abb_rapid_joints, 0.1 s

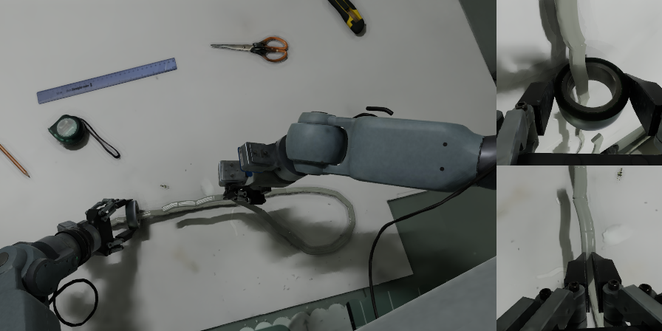R joints -34 57 -40 79 19 -30 -25, 403 -17 71, 16 48 -86, 94 -33 0, 6. L joints 48 -63 -3 -53 -136 37 -36, 463 170 29, 27 -60 -75, 83 -26 50, 58. Camera 121 72 1194, 27 -13 -95, -44 -90 0
T_ROB_R: MoveAbsJ [-34.2,57.4,-39.5,78.8,19.3,-29.6,-24.7], vmax, fine, tool0;
T_ROB_R: g_MoveTo 6.2;
T_ROB_L: MoveAbsJ [47.9,-62.7,-3.2,-53.3,-135.8,37.1,-35.9], vmax, fine, tool0;
T_ROB_L: g_MoveTo 57.6;

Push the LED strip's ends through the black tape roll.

T_ROB_R: MoveAbsJ [-33.8,58.8,-39.8,77.5,19.2,-29.9,-24.4], vmax, fine, tool0;
T_ROB_R: g_MoveTo 0.0;
T_ROB_L: g_MoveTo 45.6;
